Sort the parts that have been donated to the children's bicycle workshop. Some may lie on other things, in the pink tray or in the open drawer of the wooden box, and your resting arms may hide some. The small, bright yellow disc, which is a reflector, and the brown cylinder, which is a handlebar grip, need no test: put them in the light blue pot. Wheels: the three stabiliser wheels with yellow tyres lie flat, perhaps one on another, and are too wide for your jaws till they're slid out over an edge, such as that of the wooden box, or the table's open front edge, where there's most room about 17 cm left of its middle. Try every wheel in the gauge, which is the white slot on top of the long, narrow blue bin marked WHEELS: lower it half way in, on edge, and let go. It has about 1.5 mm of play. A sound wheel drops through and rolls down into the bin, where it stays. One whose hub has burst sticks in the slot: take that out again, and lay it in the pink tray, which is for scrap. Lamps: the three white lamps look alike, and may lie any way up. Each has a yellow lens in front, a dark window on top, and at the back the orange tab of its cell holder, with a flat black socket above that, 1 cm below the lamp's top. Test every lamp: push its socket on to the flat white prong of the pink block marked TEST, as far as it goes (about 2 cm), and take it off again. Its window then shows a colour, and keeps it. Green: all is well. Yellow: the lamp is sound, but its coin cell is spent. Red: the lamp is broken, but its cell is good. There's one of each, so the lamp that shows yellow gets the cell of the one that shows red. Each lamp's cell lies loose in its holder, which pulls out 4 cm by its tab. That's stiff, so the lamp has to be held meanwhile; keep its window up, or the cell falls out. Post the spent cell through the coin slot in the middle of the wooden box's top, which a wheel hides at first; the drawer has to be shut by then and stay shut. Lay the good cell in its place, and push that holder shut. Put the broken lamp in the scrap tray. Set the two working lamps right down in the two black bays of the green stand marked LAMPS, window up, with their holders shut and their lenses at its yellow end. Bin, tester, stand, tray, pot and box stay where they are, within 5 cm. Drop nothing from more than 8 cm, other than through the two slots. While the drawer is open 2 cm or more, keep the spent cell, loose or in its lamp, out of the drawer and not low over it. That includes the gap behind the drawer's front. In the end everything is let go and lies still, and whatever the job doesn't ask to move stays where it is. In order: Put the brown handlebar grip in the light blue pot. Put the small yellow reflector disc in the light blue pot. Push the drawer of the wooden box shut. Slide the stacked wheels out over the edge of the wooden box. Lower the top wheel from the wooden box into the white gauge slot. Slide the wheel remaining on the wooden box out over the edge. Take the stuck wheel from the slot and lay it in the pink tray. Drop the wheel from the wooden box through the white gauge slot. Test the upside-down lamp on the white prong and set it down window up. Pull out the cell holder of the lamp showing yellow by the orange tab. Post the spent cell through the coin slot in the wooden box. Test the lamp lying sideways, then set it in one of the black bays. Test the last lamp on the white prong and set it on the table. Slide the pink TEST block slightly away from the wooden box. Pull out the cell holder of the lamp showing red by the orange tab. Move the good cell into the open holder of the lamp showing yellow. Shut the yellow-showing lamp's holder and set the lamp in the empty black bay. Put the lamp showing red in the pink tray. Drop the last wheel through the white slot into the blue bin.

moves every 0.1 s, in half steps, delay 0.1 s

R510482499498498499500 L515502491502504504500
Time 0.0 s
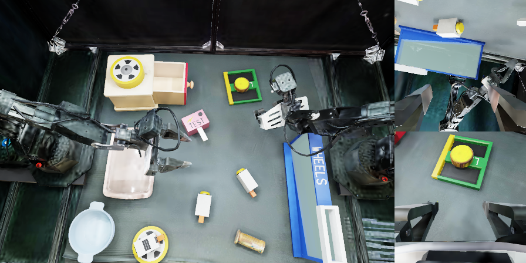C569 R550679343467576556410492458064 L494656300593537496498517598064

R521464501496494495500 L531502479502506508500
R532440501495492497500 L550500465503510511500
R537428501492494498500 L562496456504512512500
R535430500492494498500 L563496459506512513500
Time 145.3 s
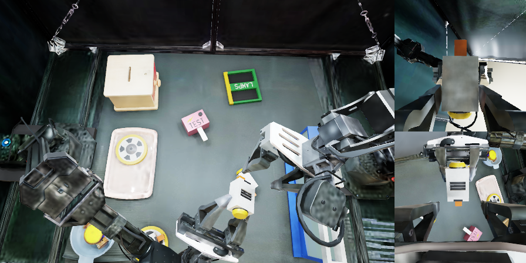C569 R526615275447582478582542462060 L519623265555441559417457535040

L497488501
L497488501
L497488501
L497488501
L497490501
L497494501
hold
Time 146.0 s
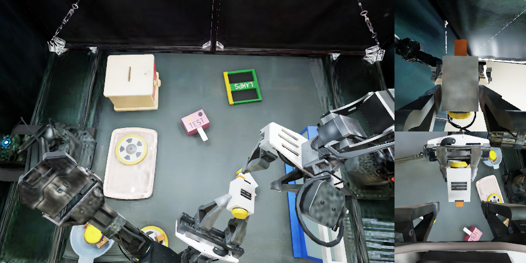C569 R526615275448582478582542462060 L519622265555441559416458535040

hold
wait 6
R492510498
R484520495
R479526492502500501500
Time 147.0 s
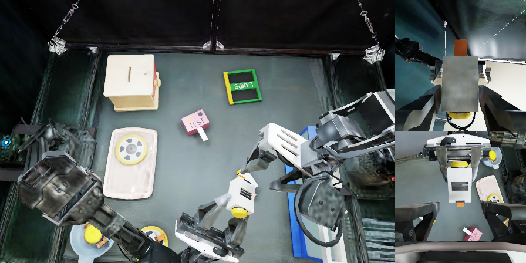C569 R525616275447582478582542462060 L519621265554441559416458535040

R479526492
R485520491
R489516491
R493514493
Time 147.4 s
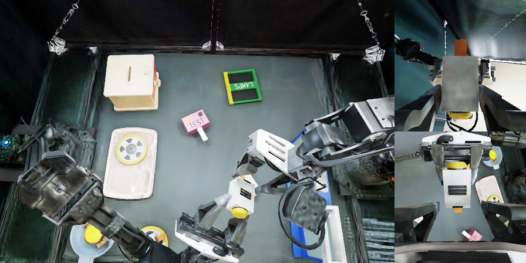C569 R521620274447582479582543462060 L519622265554441559416458535040

R493514493
R494512494
R493512493
R493512493
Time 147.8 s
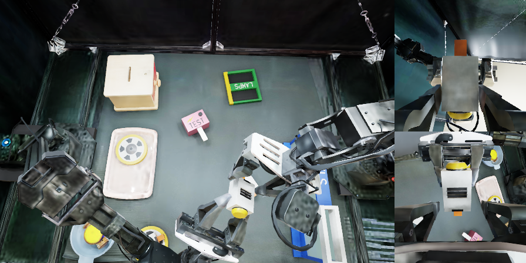C569 R520622273447582479582543461060 L519622265554441559416458535040

R494510494
R498508496
R500504496
R500500496
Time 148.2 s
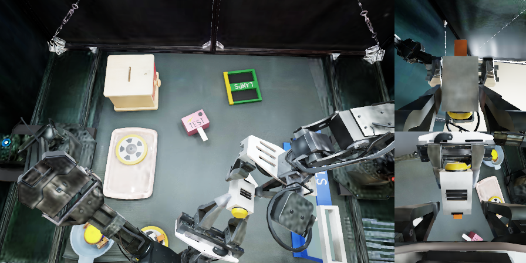C569 R519624273447582479582543461060 L519622265554441559416458535040

R500500496
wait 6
R501498498500500500460
R500498500500500500460
R501498498500500500460
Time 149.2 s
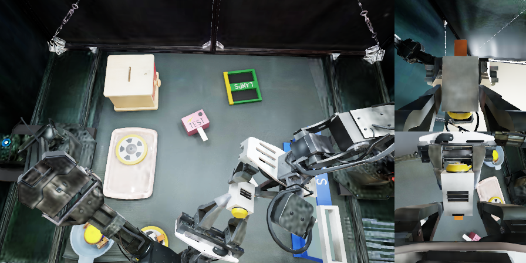C569 R519624272447582479582543462043 L519621265554441560416458535040

R499498502501500503462
R499498502501500503462
R499496502501500503462
R499496502
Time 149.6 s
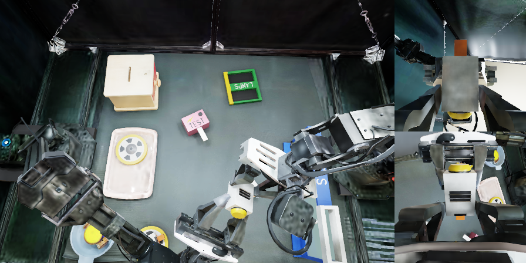C569 R519625272447582479582543462039 L519622265554441560416458535040

R499496502
R499496502
R499496502
R500496504
R500496504
R500496504
R500496504
R500496504
R498498503
R498498503
R500496504
R500496504
R498498503
R498498503
R500496504
R496514514504492498490 L502500501500500500518
R493532524509486494490 L502500501500500500518
R492554535515478488490 L492510490500500500515
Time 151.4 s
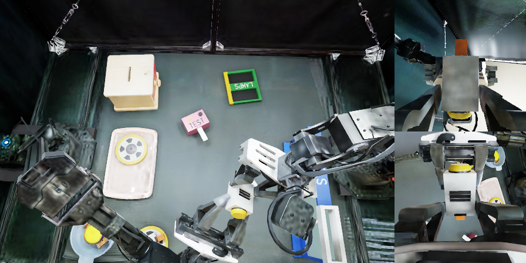C569 R519626272448583479583543465039 L519622265555441559416458535048

R492566544515476483490 L479520480
R493552538510482487490 L478522479
R493552538510482487490 L470536465
R494558541511478486490 L462550458
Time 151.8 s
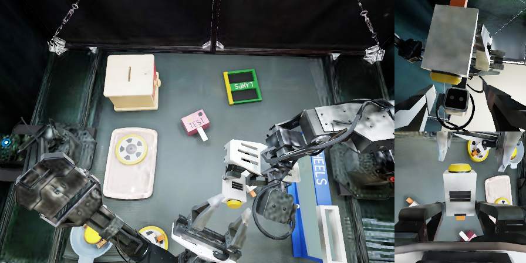C569 R517636278458589480590539481039 L517622264554441560416460535056

R494550536510482487490 L467552461
R492550540510482487490 L461548476495504516500
R491554541513478487490 L453544492488506523500
R491544537511482490490 L456526499487506520500
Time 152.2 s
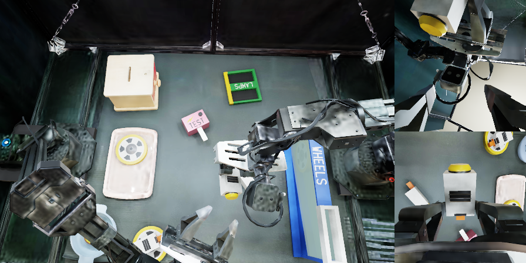C569 R516647284469593482595531496039 L511628259557444560418457538056

R487540541512480491490 L455508508485508521500
R486546543513476489490 L455504517482508526500
R486540538512480491490 L462502516485506521500
R487540541512480491490 L460502515482508522500
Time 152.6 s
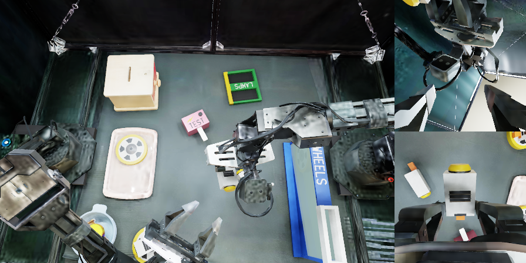C569 R515658290479597486597522512039 L504629261567459562427450546056

R485546544513476489490 L456508518482510526500
R487536541512480491490 L463506515485508521500
R487540544512480491490 L461504514484508523500
R485546544513476489490 L458508519483508527500
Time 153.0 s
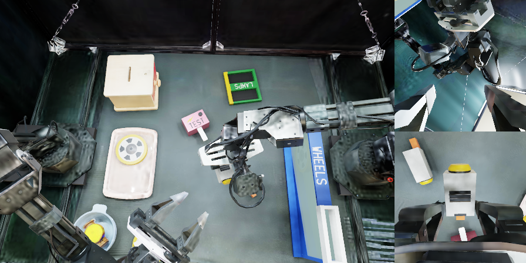C569 R514667296488599491595514526039 L498628265575475562436447556056

R488538539511480490490 L463508515486508522500
R487540541511482493490 L461510514487508525500
R485546544511482493490 L456512518485510528500
R487536537510486495490 L464510513488508523500
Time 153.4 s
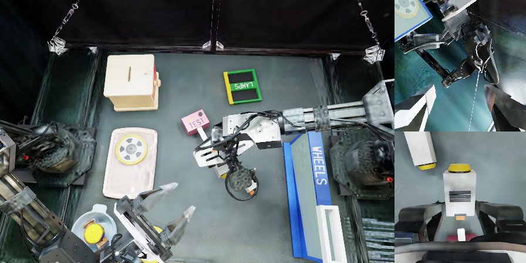C569 R512678301496600497592504539039 L492628269580493560447445565056

R486530534505494499490 L461510514486510527500
R484532530 L455512517483512532500
R484528526 L445510520479514534500
R488518523 L444512522479514534500
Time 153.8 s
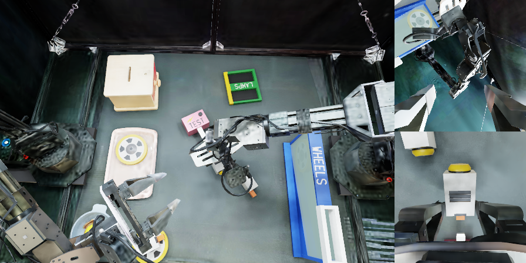C569 R511686305499600500590501543039 L485627273583513554460447574056

R491502515 L445514520480514537500
R494494513 L445514520480514537500
R495488511 L445516520480514537500
R495488511 L445516520480514537500
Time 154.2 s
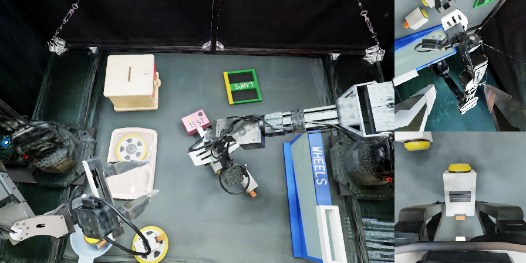C569 R510689306499600501590501543039 L475626278582537543477453585056

R495488511 L445518520479514539500
R495488511 L449516523479512539500
R495488511 L449518523479512539500
R495488511 L450516521480512537500
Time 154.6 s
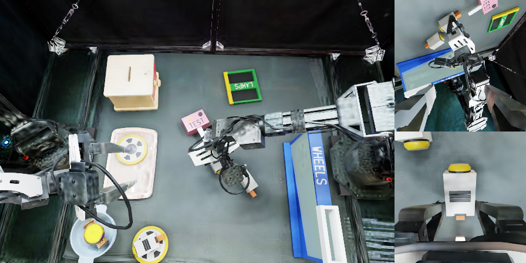C569 R510689307499600501590501543039 L465625284575559529493463593056

R495488509 L450512516480514537500
R496488507 L451512515479514539500
R496488507 L452508513478514536500
R496488507 L458508512479510534500
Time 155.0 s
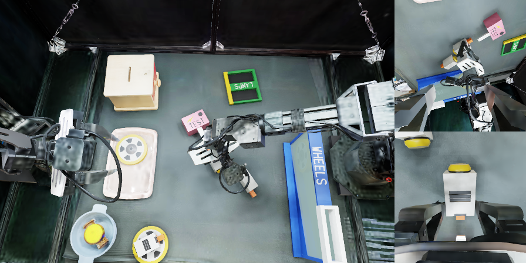C569 R510689307499600501590501543039 L455626289563576513508477597056

R496488507 L470508503485508528500
R496488507 L478508501488508523500
R497488505 L482508498491508523500
R495488504 L487508499492506521500
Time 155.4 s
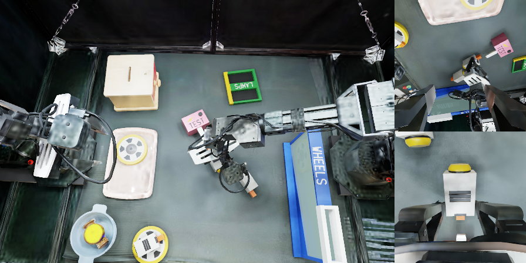C569 R510689307499600501590501543039 L448625293553585502515488598056

R496490502 L490510496494506517500
R497490501 L494508494495506516500
R497492501 L500508493497506512500
R497492501 L501508494496504514500
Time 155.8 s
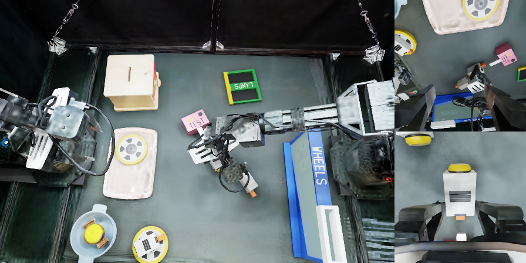C569 R510689308499600501590501543039 L445625294547588497517494598056

R497492501 L499508495496506514500
R497492501 L497508498495506516500
R497492501 L501508494495504511500
R499494502 L507508493498502511500
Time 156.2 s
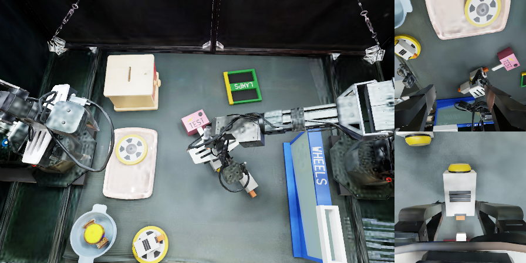C569 R510689308499600501590501543039 L443625295543590494519497598056

R499494502 L509508489500504507500
R499494502 L511510490500504507500
R498494499 L511510490500504507500
R498494499 L511510490500504507500
R498494499 L511510490500504507500
R498494499 L511510490502504508500
R498494499 L512510491502504508500
R498494499 L512510488500504507500
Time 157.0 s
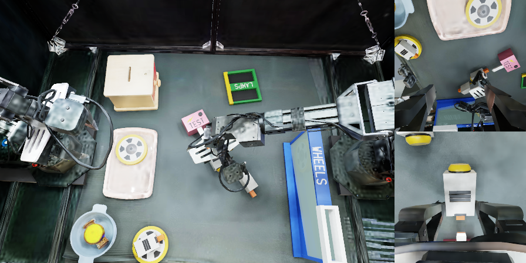C569 R510688308499600501590501543039 L442625295543590493519498598056

L512510488500504507500
L512510488500504507500
L512510491502504508500
L512510491502504508500
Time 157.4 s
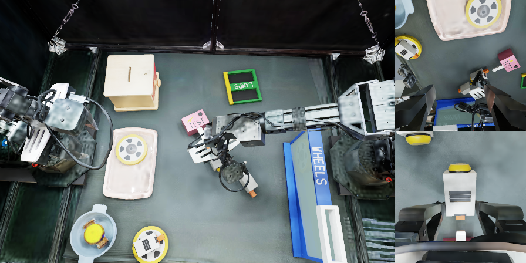C569 R509688308498600501590501543039 L442625295543590493519498598056

L510508492501504505500
L510508492501502505500
L510508492501502505500
L510508492501502505500
L508506491500502504500
L508506491500502504500
L507508493500502507500
L507508493500502507500
L507508493501502505500
L509508494
L510506492500504504500
L510508492501502505500
R500506500 L510508492501502505500
R500512500 L507506493501502505500
R499512502 L507506493500502504500
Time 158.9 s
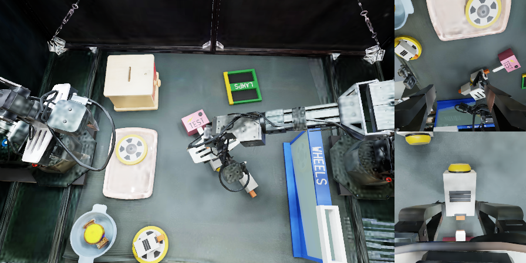C569 R509688308497600501590502543039 L443625295542590494519498598056

R502516501 L508508491500502507500
R504522500 L507508493500502507500
R504524500 L507508493501502505500
R504526500 L510508492
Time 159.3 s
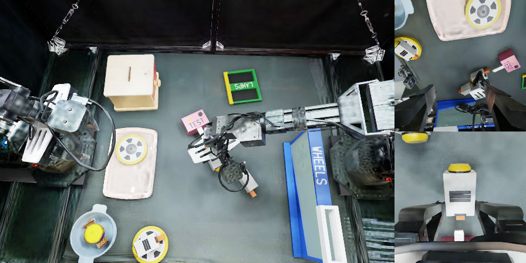C569 R508688308496600501590503543039 L443625295542591494519498598056

R506532501 L510508492500502504500
R506530501 L507508493499502506500
R509534501500498493490 L507508493500502507500
R508534502499498495490 L507508493501502505500
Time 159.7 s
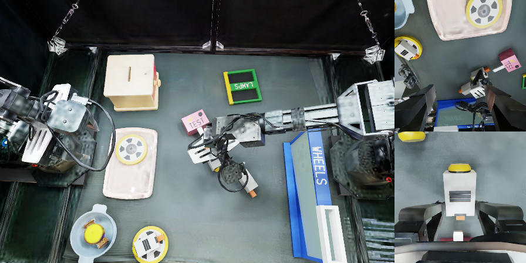C569 R508689308496600501590504543039 L443625295542590493519498598056

R506532501 L509508494501502505500
R508528502 L509508494501502505500
R509524501499502495490 L509508494501502505500
R508524502500502493490 L507508493501504505500
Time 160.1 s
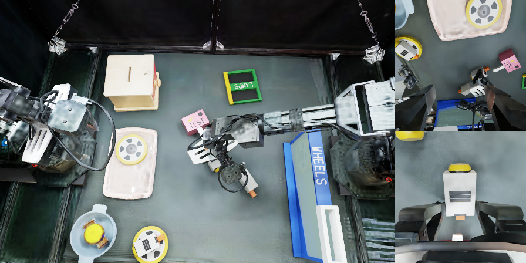C569 R508690308495600501590504544039 L443625295542590493519498598056

R508524502500502493490 L509508494501502505500
R509522501 L507508493501502505500
R506520501 L507508493501502505500
R505520503 L509508494501502505500
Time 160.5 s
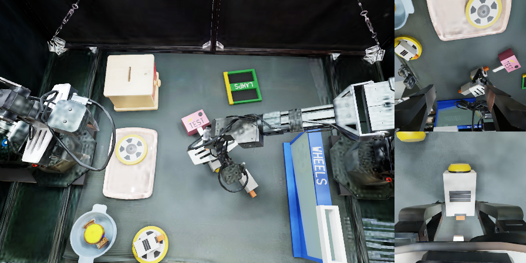C569 R508691308497600501590503544039 L443625295542590494519498598056

R503518502 L507508493501502505500
R506520501 L507508493500502504500
R506520501 L508508491499502506500
R506520501 L507508493500502507500
R503518502 L509508494501502505500
R503518502 L509508494
R500500500500500500490 L509508494501502505500
R500500500 L509508494501502505500
L509508494501502505500
L509508494501502505500
R494494513 L509508494501502505500
R487482537 L509508494501502505500
R480474549 L509508494501502505500
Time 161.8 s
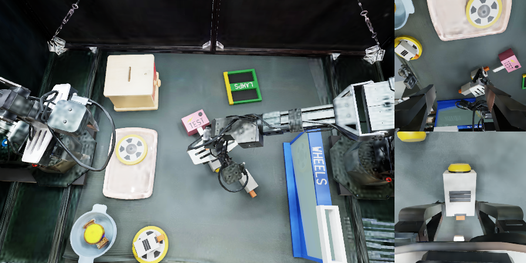C569 R508691309497600501590502544039 L443625295542590493519498598056

R485484540 L509508494501502505500
R493498519 L509508494501502505500
R495502504 L509508494501502505500
R495504501 L506506494
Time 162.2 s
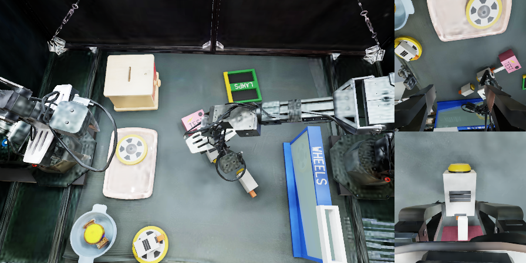C569 R507687315496600501590503543039 L443626295541591494519498598056

R494506499 L503502495
R496504500
R494504499
R494504499
R494504499
R496506500
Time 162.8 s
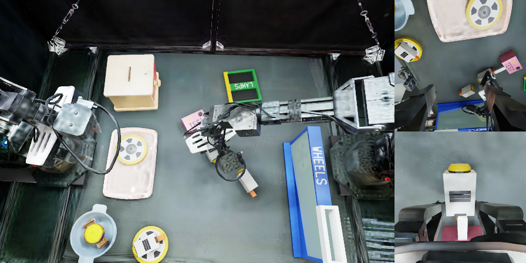C569 R507687315496600501590503543039 L444626294540591494520498598056

R496506500
R496506500
R496506500
R496506500
R496506500
R496504500
hold
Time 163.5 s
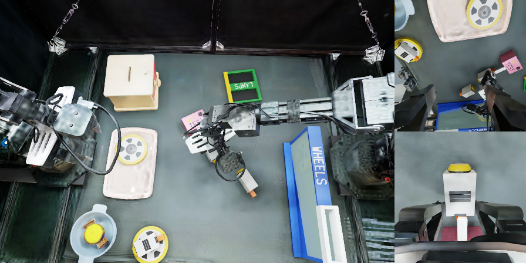C569 R507688315497600501590502544039 L444626294540591494520498598056

hold
hold
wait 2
R498500503
R496500507
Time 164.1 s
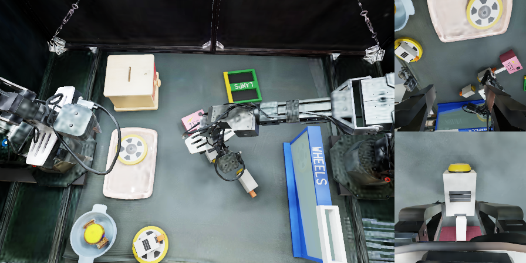C569 R506688315497600501590503544039 L444626294540591494520498598056

R495500511
R494500513
R494498517
R494500517
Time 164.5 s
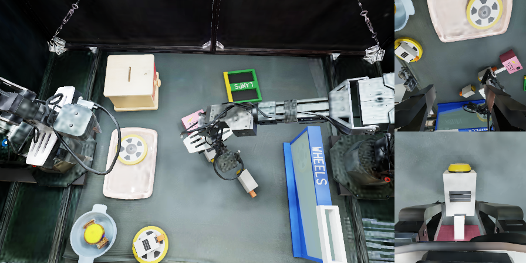C569 R505688315497600501589503545039 L444626294540591494520498598056

R494500517
R494500517
R494498517
R497500517
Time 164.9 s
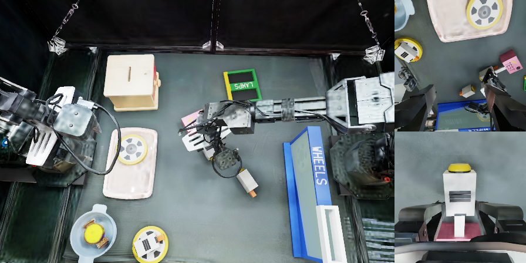C569 R504688316497600501589502545039 L444626294540591494520498598056

R498498515
R498500515
R498500515
R497500512
R499500513
R499500513
R499500513
R499500513
R499500513
R499500513
R499500509
